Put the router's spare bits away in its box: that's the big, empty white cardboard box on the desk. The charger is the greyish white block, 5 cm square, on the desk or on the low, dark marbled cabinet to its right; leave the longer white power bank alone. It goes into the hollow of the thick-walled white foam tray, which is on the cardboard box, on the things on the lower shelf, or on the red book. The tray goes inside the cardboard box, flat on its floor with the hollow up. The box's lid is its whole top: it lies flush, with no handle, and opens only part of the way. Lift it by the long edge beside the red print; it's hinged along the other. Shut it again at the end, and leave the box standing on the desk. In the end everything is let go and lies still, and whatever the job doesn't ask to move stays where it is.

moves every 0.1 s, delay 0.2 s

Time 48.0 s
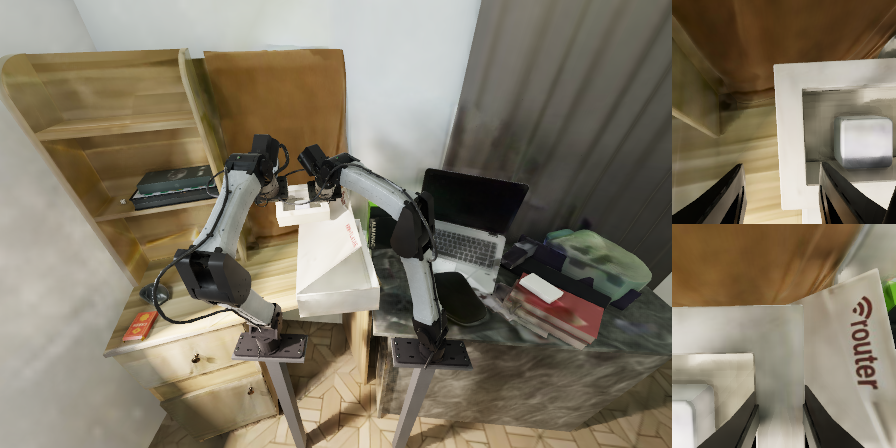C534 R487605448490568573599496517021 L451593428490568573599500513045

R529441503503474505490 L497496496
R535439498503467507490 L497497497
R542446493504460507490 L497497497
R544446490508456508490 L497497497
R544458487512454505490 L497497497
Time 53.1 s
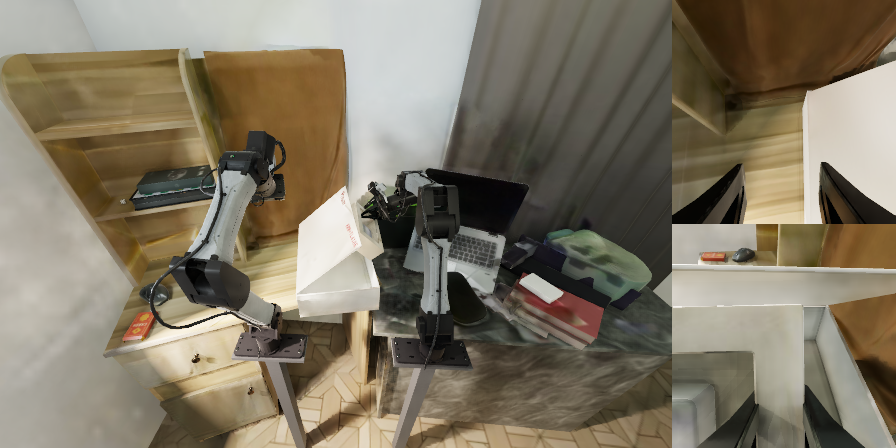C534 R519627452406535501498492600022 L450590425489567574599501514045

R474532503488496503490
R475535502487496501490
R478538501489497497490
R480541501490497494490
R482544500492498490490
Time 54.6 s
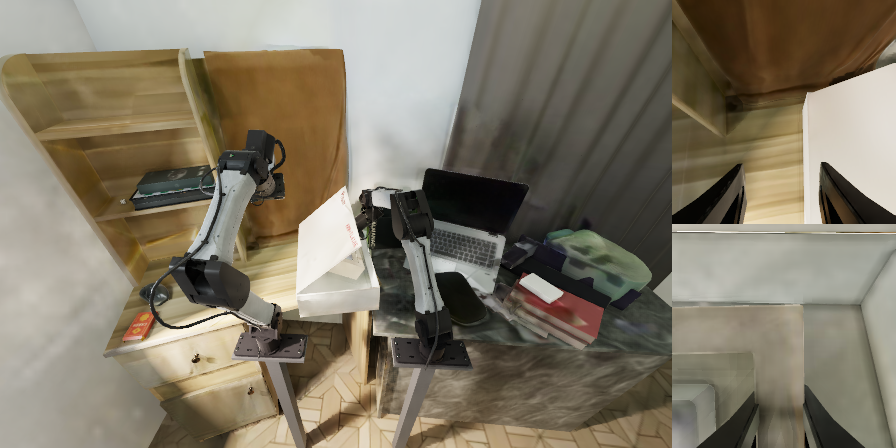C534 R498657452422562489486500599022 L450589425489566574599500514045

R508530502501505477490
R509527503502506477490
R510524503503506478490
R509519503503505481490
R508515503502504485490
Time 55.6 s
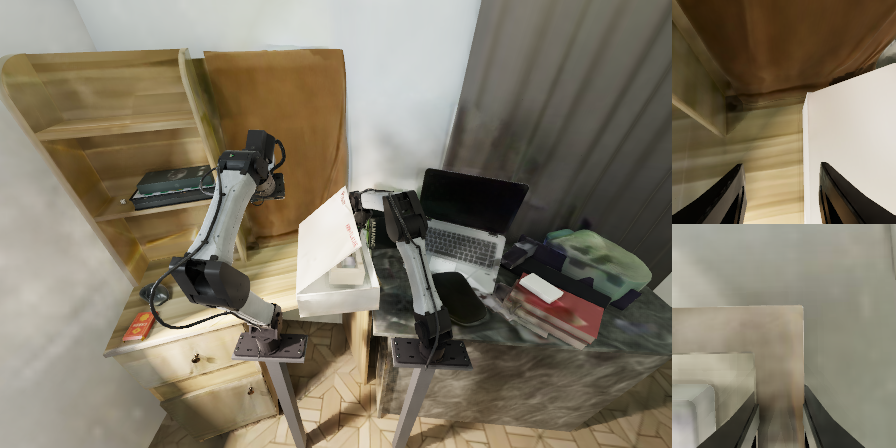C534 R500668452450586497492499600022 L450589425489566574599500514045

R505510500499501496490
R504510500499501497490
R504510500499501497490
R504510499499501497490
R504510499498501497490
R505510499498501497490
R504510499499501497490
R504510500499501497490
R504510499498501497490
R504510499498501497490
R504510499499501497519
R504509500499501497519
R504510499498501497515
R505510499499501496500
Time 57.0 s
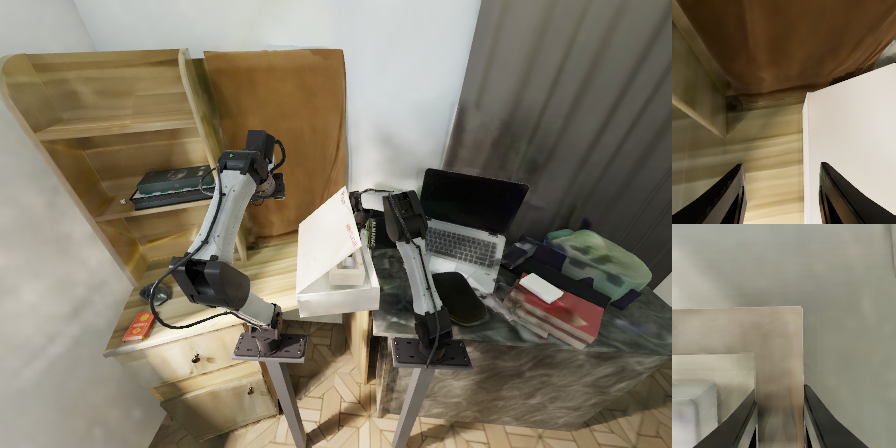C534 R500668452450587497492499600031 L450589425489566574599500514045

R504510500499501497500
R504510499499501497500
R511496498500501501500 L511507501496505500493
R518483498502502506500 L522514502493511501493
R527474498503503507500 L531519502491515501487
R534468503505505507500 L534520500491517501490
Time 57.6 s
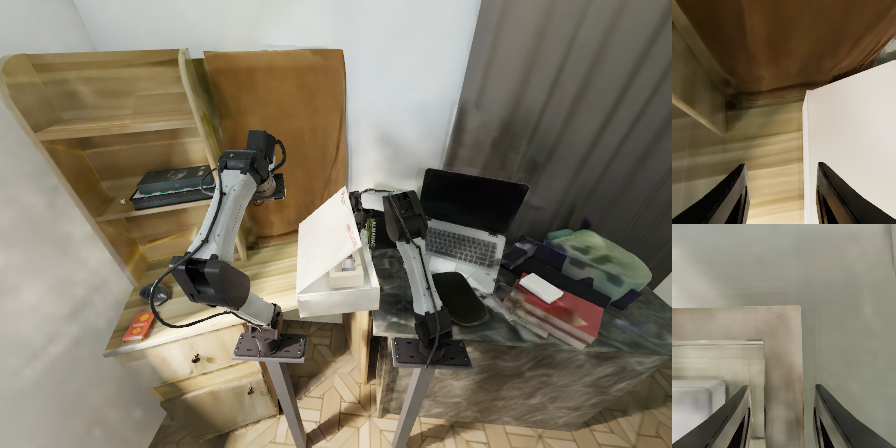C534 R501667452449586497493500600039 L451590425490568573599501513040

R536472503505505506500 L535520498491517501487
R536478499503504505500 L536521497492517501491
R536480498502503504500 L536523496491517501487
R535480499503503504500 L536525496490517501490
R535476502505502505500 L537527495489517502491
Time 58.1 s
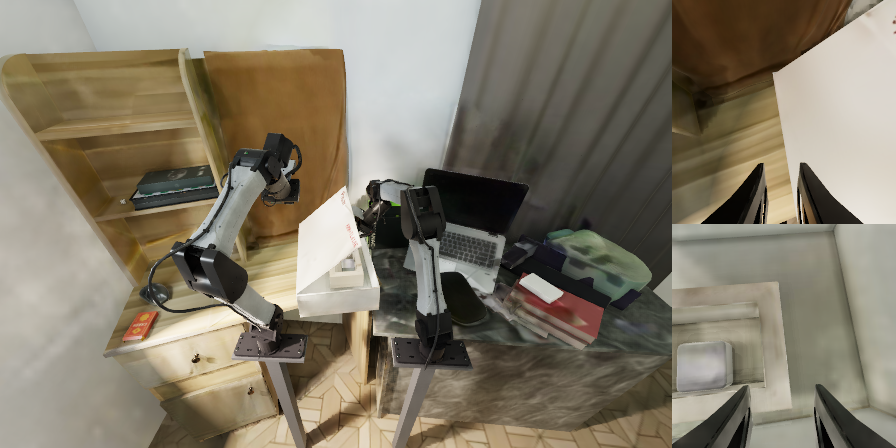C534 R514653454441580507502493600039 L464595426503574567600503492018

R535472502506501505500 L538529495489518502495
R535472499504499506500 L538529494490518502493
R534470499504498507500 L538529493490518501500
R530473499503497507500 L540528494490518501500
R527478498500496507500 L542527495491518501500
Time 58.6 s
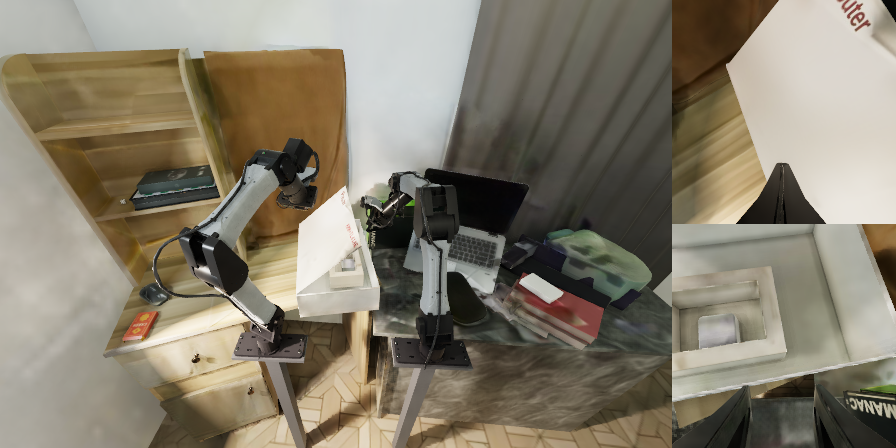C534 R528642453435576510508494599039 L477602424514580558596504471000

R521485498497497506500 L544526495491518500500
R517494501495498506500 L544525495492517500500
R510505503496498504500 L539522495493515499500
R505508505 L534518496494513499500
R502509504 L519510496497508499500
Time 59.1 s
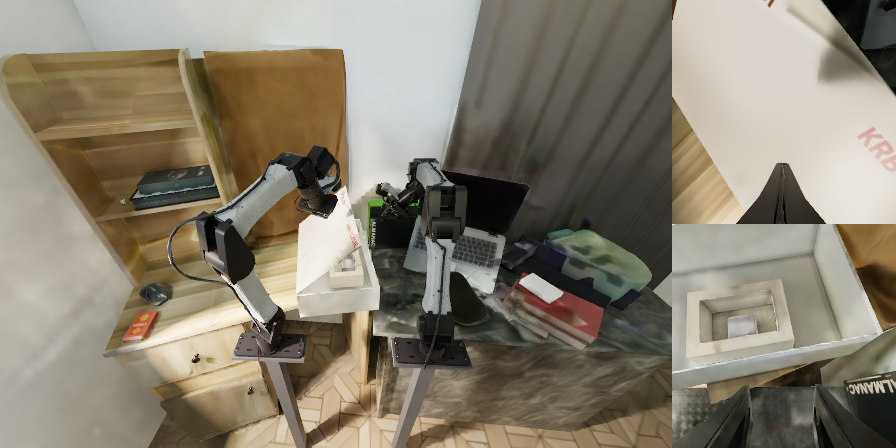C534 R538630450429570507509499600039 L493610424523586545587502451000

R502511504 L509504496499504499500
R503512504 L504500497
R503512504 L503500497
R503512504 L504500497
R503512504 L504500497
R503512504 L504500497
R503511503 L504500497
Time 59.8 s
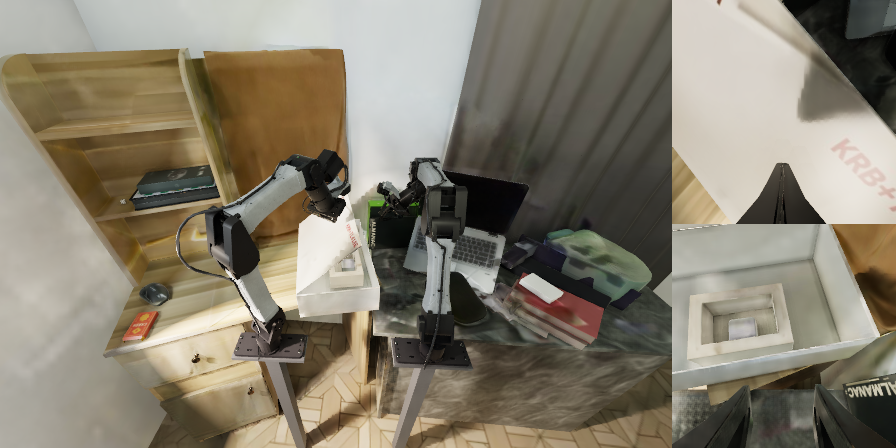C534 R538629451427568507508499600039 L498613423526588541584501445000

R503508502 L503500497
R503504501 L502500498
R503503501 L501500497
R503502501 L501500497
R502502500 L501500497
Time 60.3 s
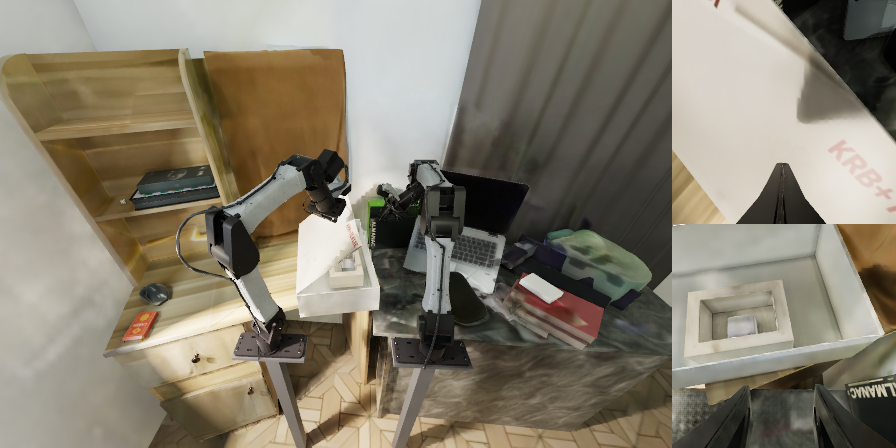C534 R538632451427568505507500600039 L499613423526587541583501445000

R502502500 L501500498
R501502500 L501500498
R501502500 L501500498
R501502500 L501500498
R501502500 L501500498
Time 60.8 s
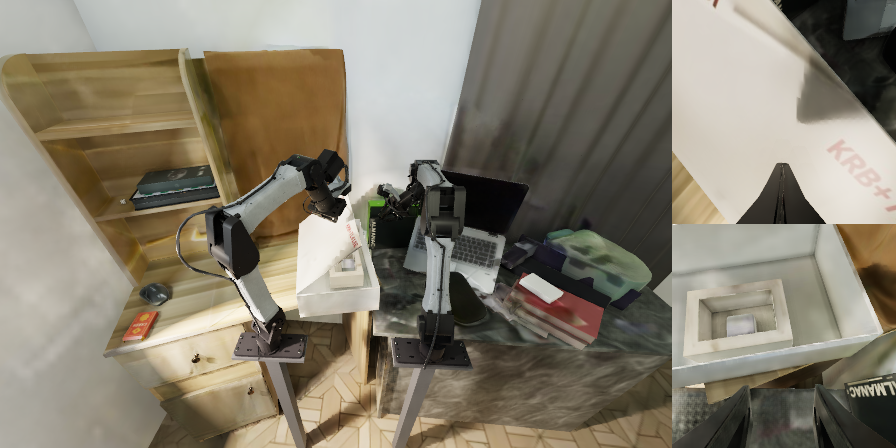C534 R538632452427568505507500600039 L499613423527587541583500445000

R501502500 L500501498
R501502500 L499501498
R501502500 L499502499
R501502500 L499503499
R501502500 L499504499
R501502500 L499504499
L507517501499498502500
L516530503498497502500
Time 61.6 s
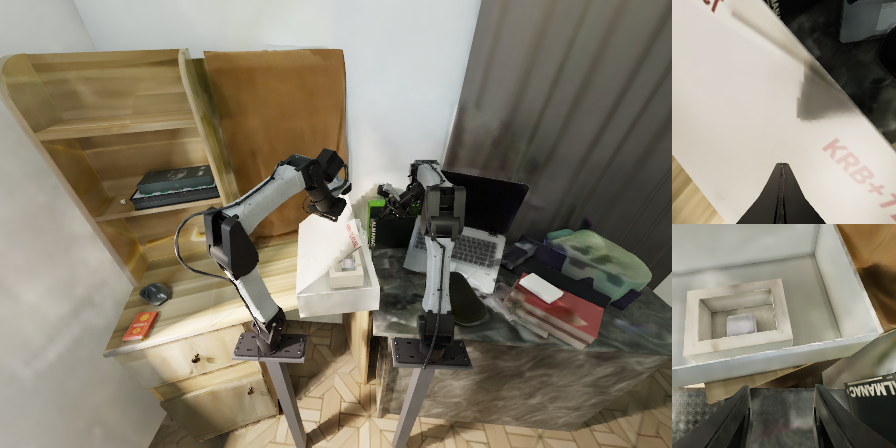C534 R538632452427569505507500600039 L499612423528587541583500444000

L521543502497496503500
L522550504497495504500
L520556504497495504500
L517558503497496505500
L511559502497496505500
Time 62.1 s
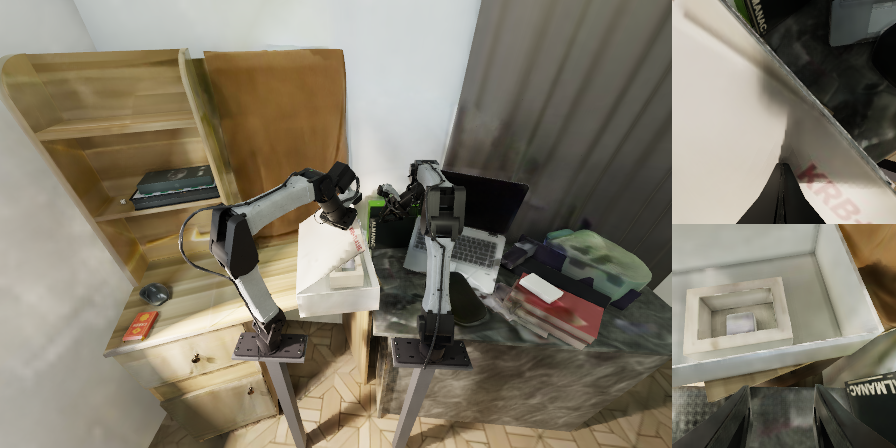C534 R539632452428569505507500600039 L509623423531585542582499442000

L508560502497496505500
L502561501497496505500
L499560500497497505500
L496551499497497505500
L494543499497497505500
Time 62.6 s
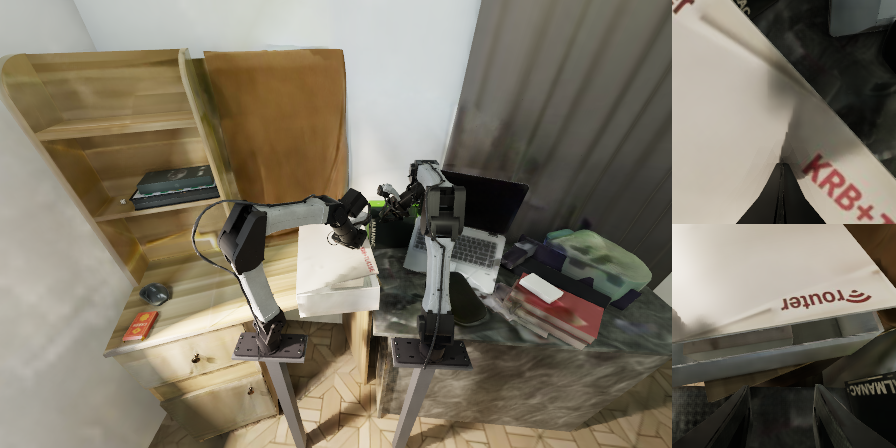C534 R539632452428569505507500600039 L516644424531585542582498442000

L495525500498497504500
L497513501499498503500
L497508502499498503500
L497509502499498503500
L497508502499498503500
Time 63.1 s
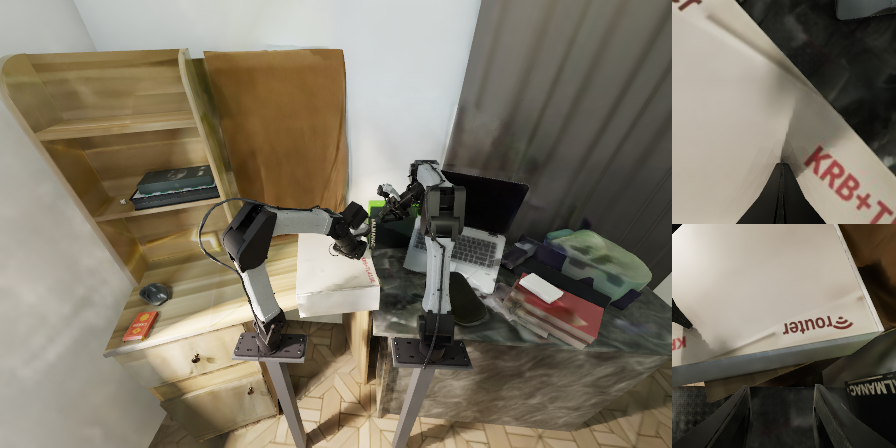C534 R539632452428569505507500600039 L516653423530586541582499442000

L497508502499498503500
L497509502499498503500
L497508502499498503500
L497509502499498503500
L497508502499498503500
L497509502499498503500
L497508502499498503500
L497508502499498503500
L497508502499498503500
L497508502499498503500
R500500500500500500520 L496488500499498502514
R500500500500500500520 L495467498500498501507
R500500500500500500529 L493449494502498499540
R500500500500500500520 L495434494505498496540
R500500500500500500528 L494435492505498495540
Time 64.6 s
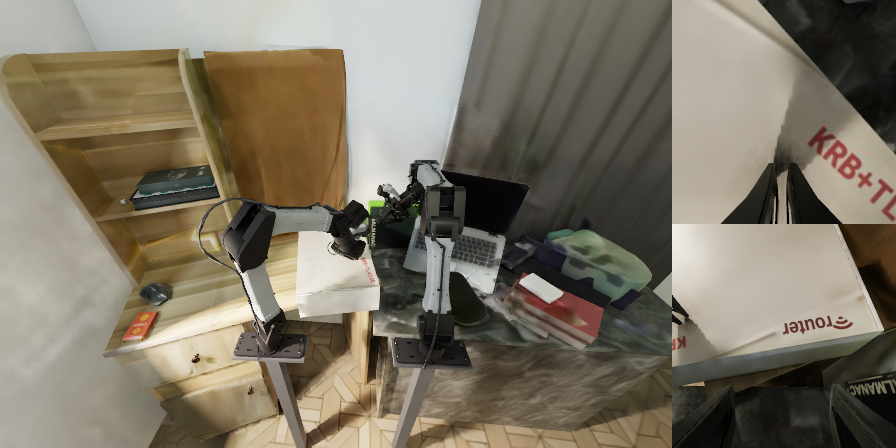C534 R539632452428569505507500600064 L514650421526589537582500442018

R500500499500500500520 L495442494505498495540
R500500500500500500510 L498463496504499495540
L501478498503500495521
L501486499502500496506
L501488499502500497500
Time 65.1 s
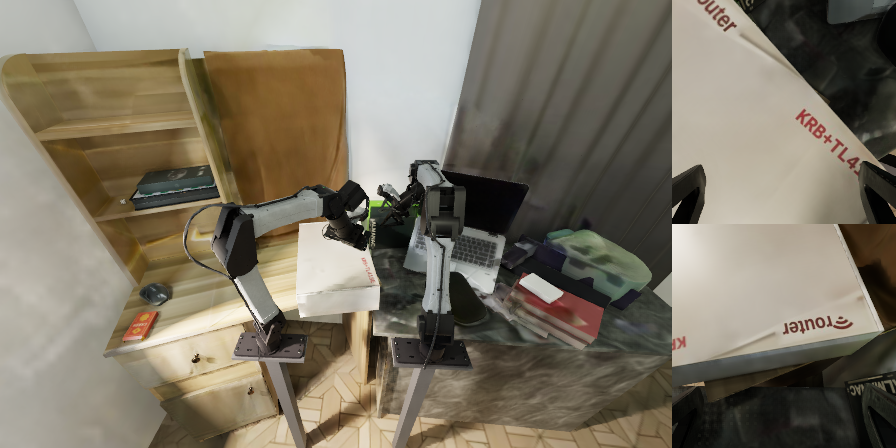C534 R539632452428569505507500600097 L512633418528588539582500442095

L501488499502500497500
L501488499502500497500
L500488500502500497500
L500488500502500497500
L500489500502500497500
L501491500
L501491500
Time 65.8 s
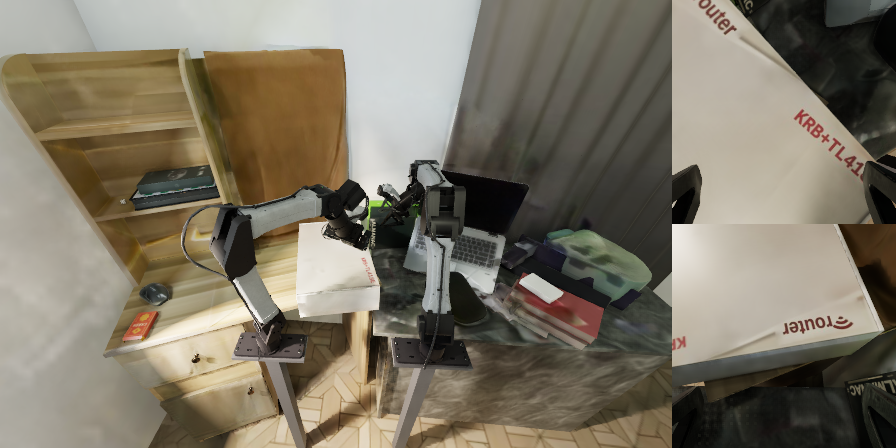C534 R539632452428569505507500600097 L512632417529587540582500442098

L501492500
L501492500
L501492500
L501492500
L501492500
L501493500
L501494501
L501496501
L501497501
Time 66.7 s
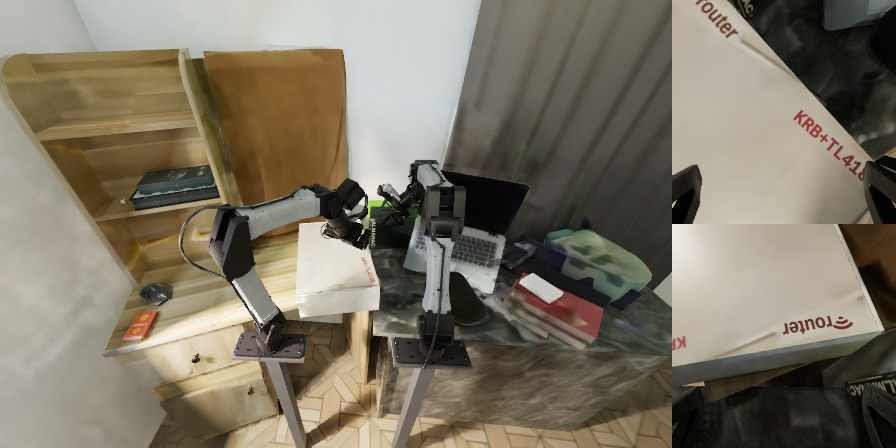C534 R539632452428569505507500600097 L512631417530586541582499442098

hold
hold
hold
hold
hold
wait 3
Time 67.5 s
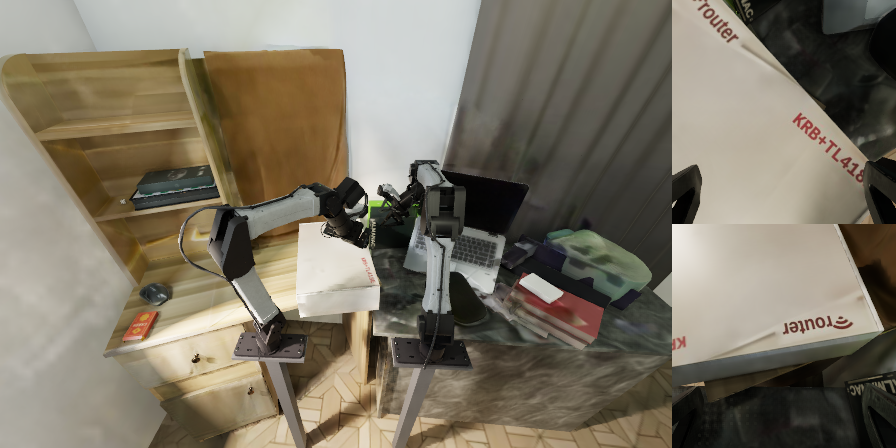C534 R539632452428569505507500600097 L512630417530586541582499442098

hold
hold
hold
hold
hold
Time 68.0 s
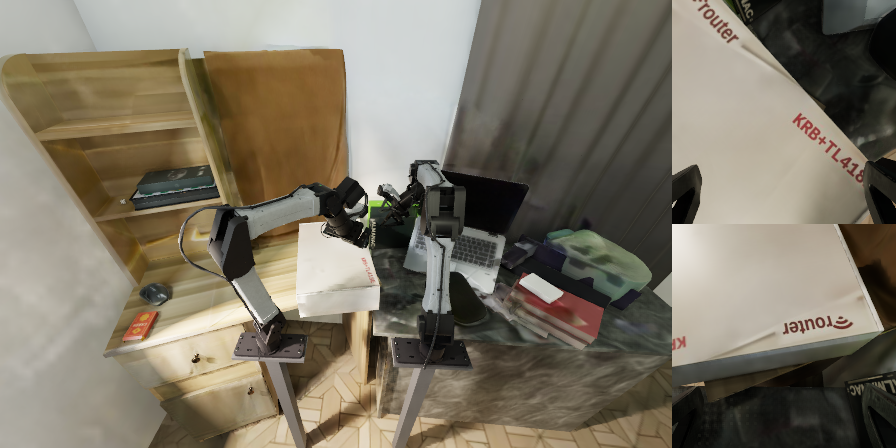C534 R539632452428569505507500600097 L512630417530586541582499442098

hold
hold
hold
hold
hold
